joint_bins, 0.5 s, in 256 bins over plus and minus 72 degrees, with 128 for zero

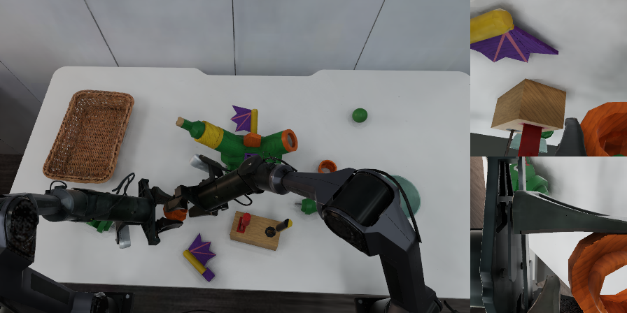R joints 47 126 -74 84 40 -31, 229 150 98, -17 80 -57, 7 -57 -82, 74. L joints 6 101 -25 -78 46 -36, 225 173 81, 13 -69 -71, 94 31 -13, 58. Camera -3 -1 855, 44 3 -90, 1 -100 -3

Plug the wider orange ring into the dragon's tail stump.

107 92 149 90 133 145 191 117 125 114 138 127 141 42
